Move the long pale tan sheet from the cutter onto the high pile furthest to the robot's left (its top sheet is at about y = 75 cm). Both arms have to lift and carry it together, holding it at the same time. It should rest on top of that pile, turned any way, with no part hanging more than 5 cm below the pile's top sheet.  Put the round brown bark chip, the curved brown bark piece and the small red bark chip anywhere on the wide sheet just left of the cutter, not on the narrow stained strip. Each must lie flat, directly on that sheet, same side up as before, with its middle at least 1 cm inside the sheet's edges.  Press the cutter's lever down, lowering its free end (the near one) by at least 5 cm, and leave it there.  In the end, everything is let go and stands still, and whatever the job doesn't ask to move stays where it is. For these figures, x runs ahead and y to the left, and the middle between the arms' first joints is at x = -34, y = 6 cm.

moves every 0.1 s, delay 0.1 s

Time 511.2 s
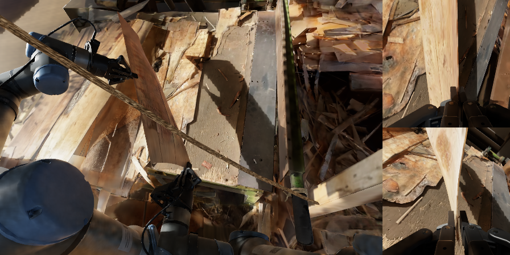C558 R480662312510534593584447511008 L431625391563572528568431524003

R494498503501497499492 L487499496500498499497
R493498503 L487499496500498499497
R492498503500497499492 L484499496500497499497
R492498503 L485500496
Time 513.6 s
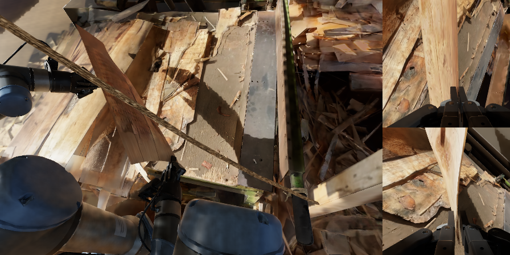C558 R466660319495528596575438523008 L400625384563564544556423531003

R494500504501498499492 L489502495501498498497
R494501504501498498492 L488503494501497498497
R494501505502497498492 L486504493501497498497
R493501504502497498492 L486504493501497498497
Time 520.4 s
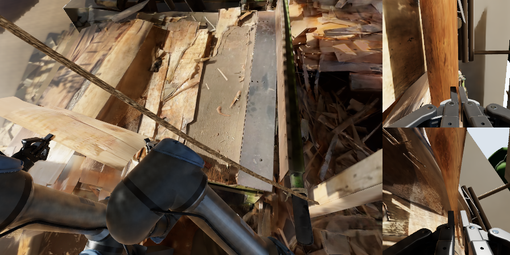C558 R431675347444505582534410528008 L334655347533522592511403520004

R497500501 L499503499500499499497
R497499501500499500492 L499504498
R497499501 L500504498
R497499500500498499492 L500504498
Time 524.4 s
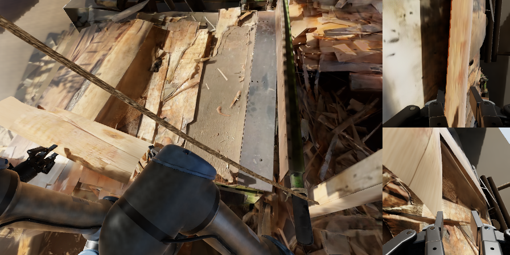C558 R440672333446526580524414544034 L330673340532540586513408538033

R506500487493499493466 L500504501494499502509
R507502487494498491466 L501504501494500503509
R508502484493498489467 L500505501493500503508
R506501488494498491483 L501504500494500502500
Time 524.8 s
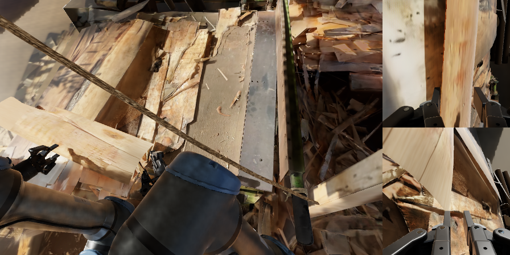C558 R442673329448537577516415551009 L330674341531546583515411544042

R506502488494497491500 L500502501493500503506
R506504487495496491500 L500502502491500504506
R509505485494495489500 L500502502489500505506
R506504488496496492500 L499501501492500503500
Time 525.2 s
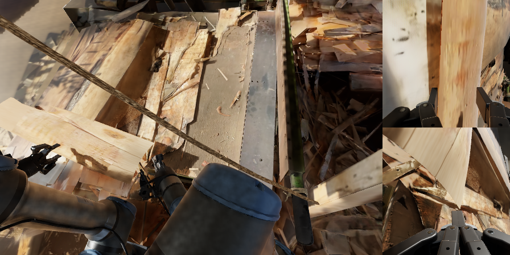C558 R444674324450548572504418557000 L331676341529556578518417553048

R506504489495496492500 L499501499492500503500
R507506488496495491500 L498501497492500503500
R508505485494494489500 L498502496489500505500
R507504488496495491500 L498500497492500504500
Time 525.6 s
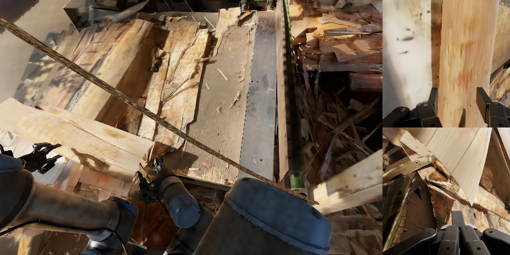C558 R446675320452558566491422562000 L330677340527565571521424562048

R506504488496495492500 L498500495493500503500
R507505487496494492500 L497499493494499503500
R508505485495493491500 L496500491492500503500
R507504488495494493500 L496500493494500503500
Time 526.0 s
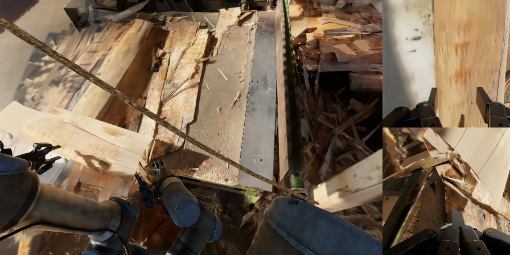C558 R449677315455566560478427564000 L330677338524573564524431569048

R507503488495494493500 L497497493495500502500
R507502487495493494500 L497493493496499502500
R508502485495493493500 L497491492496500502500
R506502487496494494500 L497492494496500501500
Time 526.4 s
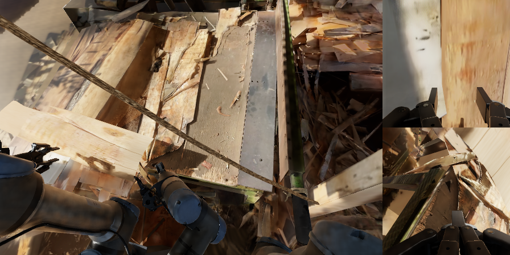C558 R451678310456574552466433566000 L329676335522577559526437573048

R506501487496494494500 L498491496496500501500
R506500486496493495500 L498489498496499501500
R507500484495492494500 L499487499496500502500
R507500486496493495500 L499488499497500502500
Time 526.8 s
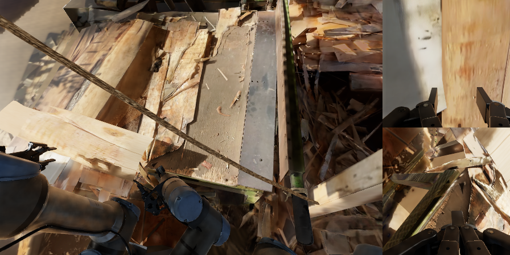C558 R454679305458579544456440567000 L328673334521580555526441576048

R506499488496494496500 L500486500496500502514
R506499489497495497500 L500485501496500502514
R506499489496495497500 L500482502496500502513
R506498488497494496500 L500483501496500502500
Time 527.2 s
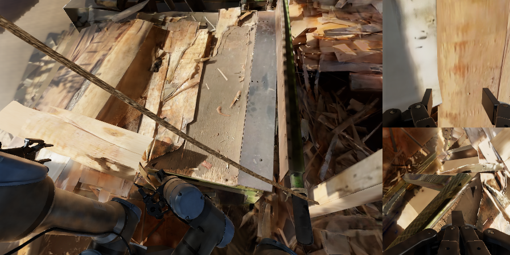C558 R456678301460583538448445566000 L328668334520584551528445579062

R506498489496494497500 L500482502496500502500
R504498492498496498500 L500488501
R504499492497497498500 L500487502498500501500
R504498490497496498500 L500487501497499501500
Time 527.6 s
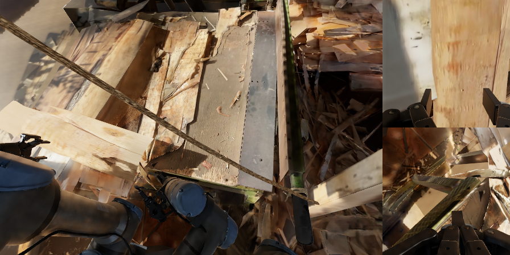C558 R458678297461586532442450564000 L328663335518586548529449581062

R505497488496495497500 L500482502496499502500
R506497489497495498500 L500483501496500502500
R506497489497495498500 L500482502496500502500
R504498491498496499500 L500487501
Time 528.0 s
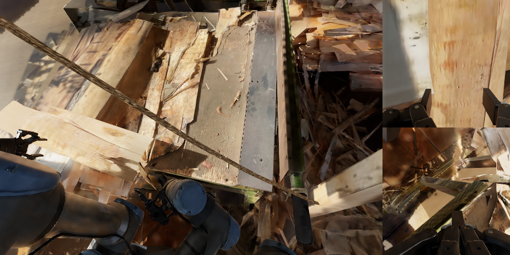C558 R460677293462589526437454562000 L328657335517588544530453583062

R504498491497496499500 L500487502497500501500
R504497491497496499500 L500487501497500501500
R505496489497495499500 L500484502496500502500
R505496490497496499500 L500486501497499501500
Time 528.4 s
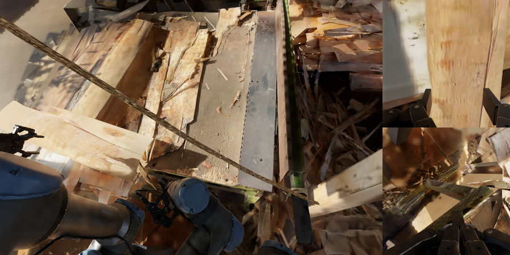C558 R461676289462590520432458560000 L328652336515591539530458585062

R505496491498497499500 L500486502497500501500
R504497492498497499500 L500488501
R503497494498497499500 L500490501498500501500
R502498494498497499500 L500492501498500501500
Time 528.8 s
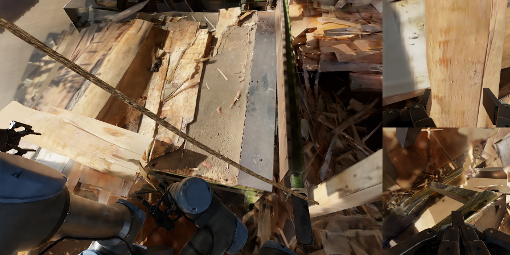C558 R463675287462591517430460559000 L328648336515592537531460586062

R502497495 L500491501
R503498494499498500500 L500492501498500501500
R503499494 L500493500
R503499495498498500500 L500493501498499501500
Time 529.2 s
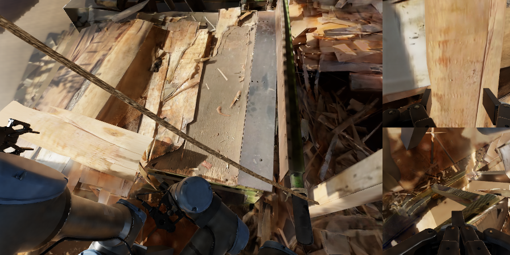C558 R464674285463592515428461557000 L328646336514593535531462587062

R502498496498498500500 L500494501
R502499496 L500493501499500501500
R501499496 L500494500
R501499497499499499500 L500495500499500501500
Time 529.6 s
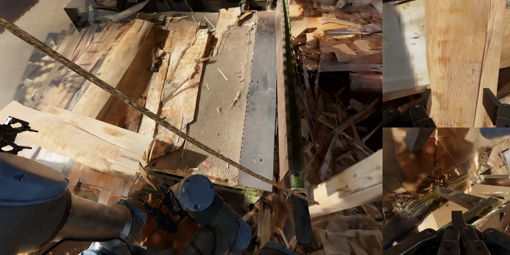C558 R464673284462592512426462556000 L328644337513593533531464588062

R502499496 L500495500
R502499497 L500495501
R501499497 L500496500499500500500
R501500498499499500500 L500496501
